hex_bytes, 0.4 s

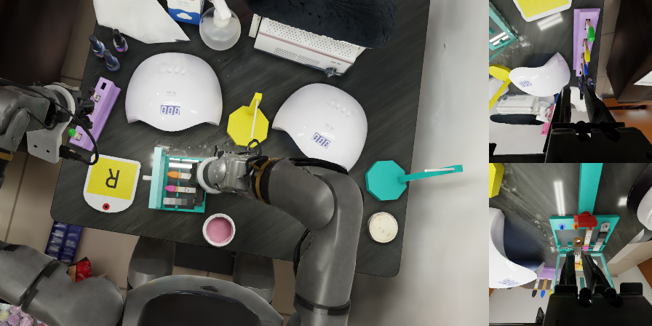R -10 796 77, -39 92 5, -10 1 -99, 11. L -198 724 196, 20 93 31, -92 6 39, 18. Camera 859, 11 99 13, 99 -11 0

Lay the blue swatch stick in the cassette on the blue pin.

7F07FC84B7D88487E1ECF81184B82E79D82780EC4D
